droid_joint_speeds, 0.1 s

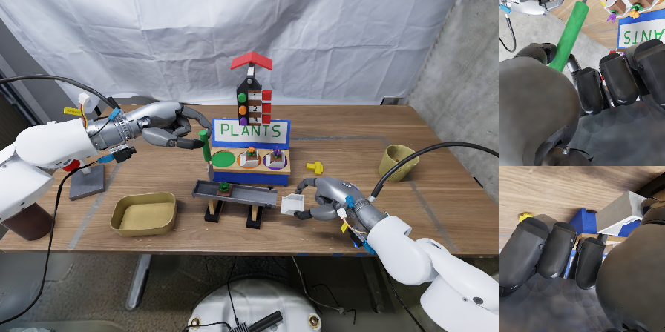R joints -88 -53 -13 -135 -31 -22 0, 394 -103 93, 15 40 -90, -98 18 -9, 49, tips -75 -136 221, -75 -199 222, -31 -144 124, -10 -148 122, 4 -150 110. L joints 62 56 3 -108 -16 -25 -31, 427 127 285, -21 -83 -52, 97 -25 1, 13, tips -47 149 222, -46 172 223, -23 143 133, -4 147 129, 10 155 118. Camera 42 15 612, 69 3 -73, 3 -100 -1

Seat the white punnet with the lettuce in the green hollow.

[-0.01, 0.01, -0.01, 0.00, -0.01, -0.02, -0.01, 0.67, 0.000, 0.000, 0.000, 0.000, 0.000, 0.000, 0.000, 0.000, 0.000, 0.000, 0.000, 0.000, 0.000, 0.000, 0.000, 0.02, -0.02, 0.03, 0.02, 0.03, -0.01, 0.02, 1.00, 0.000, 0.000, 0.000, 0.000, 0.000, 0.000, 0.000, 0.000, 0.000, 0.000, 0.000, 0.000, 0.000, 0.000, 0.000]
